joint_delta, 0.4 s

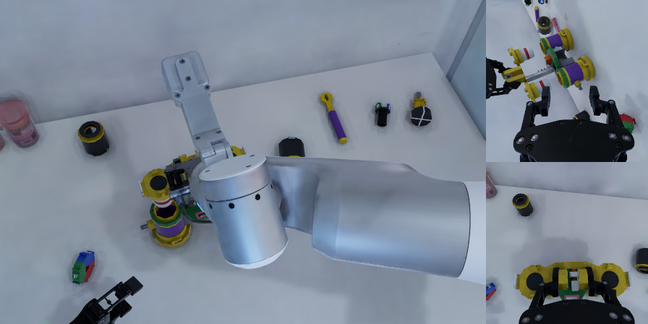R joints 90 24 -95 -92 127 18 -62, 575 -15 178, 70 12 -71, 17 -98 0, 33. L joints -39 70 67 -115 39 -7 -7, 430 104 110, 58 -70 -42, -14 43 -89, 49. Camera 205 -3 744, 53 -12 -84, -21 -98 0

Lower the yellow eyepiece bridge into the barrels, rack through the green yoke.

R494500495500493497506467 L500500500500500500500501
